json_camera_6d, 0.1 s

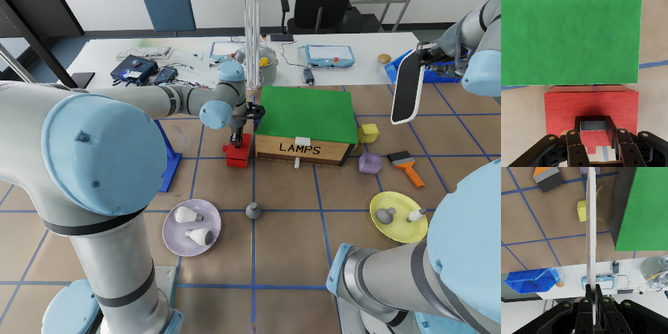R 485 -293 614, 11 -7 99, -99 -11 10, 7. L -47 -99 868, 2 55 84, -16 83 -54, 34. Camera 750, -2 -55 -83
{"right": {"position": [0.485, -0.293, 0.614], "rotation": [-0.106, 0.991, 0.083, -0.988, -0.115, 0.102], "gripper": 0.007}, "left": {"position": [-0.047, -0.099, 0.868], "rotation": [0.987, 0.119, -0.106, -0.157, 0.827, -0.539], "gripper": 0.034}}

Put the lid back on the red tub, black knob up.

{"right": {"position": [0.485, -0.293, 0.615], "rotation": [-0.106, 0.991, 0.083, -0.988, -0.114, 0.102], "gripper": 0.000}, "left": {"position": [-0.048, -0.095, 0.872], "rotation": [0.988, 0.117, -0.104, -0.155, 0.826, -0.542], "gripper": 0.000}}
